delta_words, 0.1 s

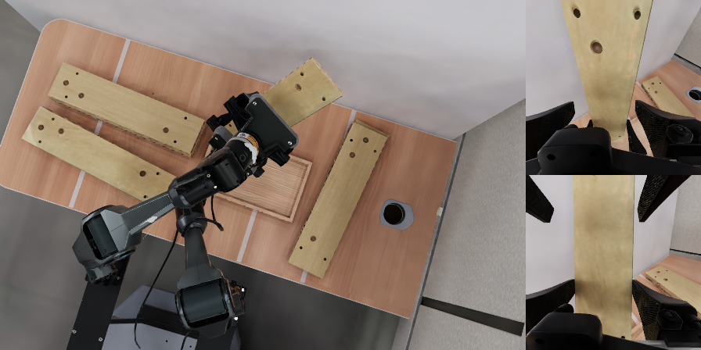R -12 1305 279, 65 27 72, 66 27 -70, 91. L 17 1208 278, 37 71 60, 68 24 -70, 99. Camera 1521, 0 99 13, 100 0 0

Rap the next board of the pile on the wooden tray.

R right 0 tipright 1 close 40 L right 3 away 1 tipaway 0 open 1
